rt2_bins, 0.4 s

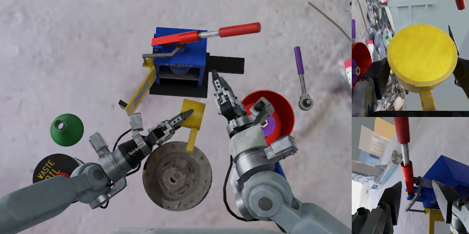R 407 -73 372, 91 28 -32, -15 -50 -85, 40. L 341 -10 284, 56 -83 4, -6 1 100, 68. Camera 127 26 1329, 19 0 -98, 0 -100 0

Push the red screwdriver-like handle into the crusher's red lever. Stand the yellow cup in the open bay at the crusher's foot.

0 52 141 96 193 137 171 156 128 128 128 128 128 128 187
